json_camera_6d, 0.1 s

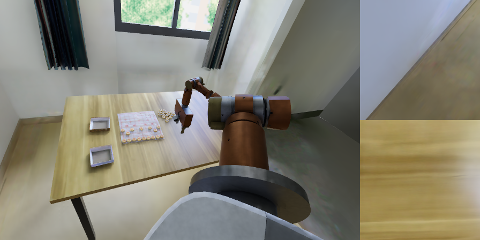R -1 39 1034, -18 77 61, -33 -63 70, 83. L -797 712 266, -70 33 63, 45 -48 75, 84. Base. Head -62 45. Camera 778, 17 -77 -61
{"right": {"position": [-0.001, 0.039, 1.034], "rotation": [-0.926, 0.079, -0.369, -0.333, -0.632, 0.700], "gripper": 0.083}, "left": {"position": [-0.797, 0.712, 0.266], "rotation": [-0.553, -0.811, -0.192, 0.449, -0.484, 0.751], "gripper": 0.084}, "base": [0.000, 0.000, 0.000], "head": [-1.076, 0.785]}

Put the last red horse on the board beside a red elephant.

{"done": true}
